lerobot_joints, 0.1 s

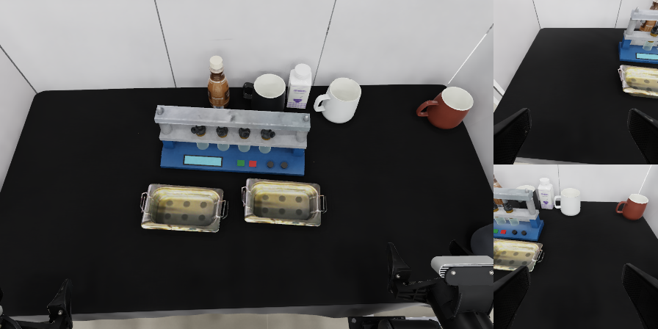R joints -6 5 -30 0 57 -3, 122 -314 219, 89 -7 -45, -6 -100 4, 98. L joints 1 0 -28 1 62 1, 109 312 191, 85 4 -53, 3 -100 -3, 101. Camera -1 -10 755, 49 -5 -87, -7 -100 2
{"right_j1.pos": -5.9, "right_j2.pos": 4.9, "right_j3.pos": -30.2, "right_j4.pos": 0.3, "right_j5.pos": 56.6, "right_j6.pos": -3.3, "right_grip.pos": 97, "left_j1.pos": 0.9, "left_j2.pos": -0.2, "left_j3.pos": -27.8, "left_j4.pos": 1.4, "left_j5.pos": 62.1, "left_j6.pos": 0.5, "left_grip.pos": 100}

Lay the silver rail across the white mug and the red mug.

{"right_j1.pos": -5.6, "right_j2.pos": 16.1, "right_j3.pos": -31.6, "right_j4.pos": 0.0, "right_j5.pos": 41.3, "right_j6.pos": -14.7, "right_grip.pos": 89, "left_j1.pos": 0.9, "left_j2.pos": -0.2, "left_j3.pos": -27.8, "left_j4.pos": 1.4, "left_j5.pos": 62.1, "left_j6.pos": 0.5, "left_grip.pos": 100}
